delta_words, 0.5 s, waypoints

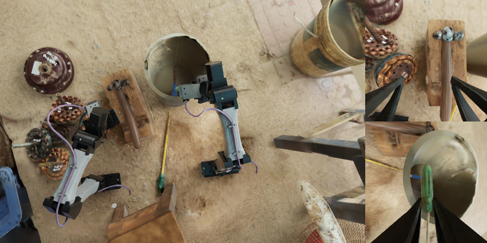R 51 972 190, -48 84 25, -16 -36 92, 20. L -337 1079 77, -9 89 45, 93 -8 35, 89. Camera 1305, 1 100 5, 100 -1 0

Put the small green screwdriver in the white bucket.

R left 26 up 4 away 70 tipaway 10 cw 12 tipright 5 close 20 L right 0 tipaway 0 open 1
